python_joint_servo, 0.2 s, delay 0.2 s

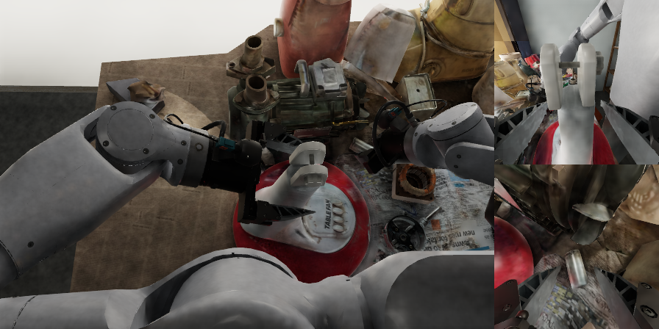R joints -46 -39 5 -108 77 38 -27, 366 -69 24, 35 31 -88, 66 -75 0, 52. L joints 150 -5 -117 -124 -52 -17 -54, 208 97 253, -8 -95 -30, -100 8 -1, 83. Camera 2 200 838, 37 -3 -93, 0 -100 3
right.servo_j([-0.798, -0.685, 0.083, -1.890, 1.344, 0.664, -0.467])
right.gripper.move(0.052)
left.servo_j([2.614, -0.080, -2.035, -2.156, -0.915, -0.293, -0.947])
left.gripper.move(0.083)

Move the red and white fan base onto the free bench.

right.servo_j([-0.799, -0.697, 0.080, -1.879, 1.342, 0.662, -0.469])
right.gripper.move(0.000)
left.servo_j([2.617, -0.069, -2.028, -2.164, -0.914, -0.294, -0.929])
left.gripper.move(0.027)
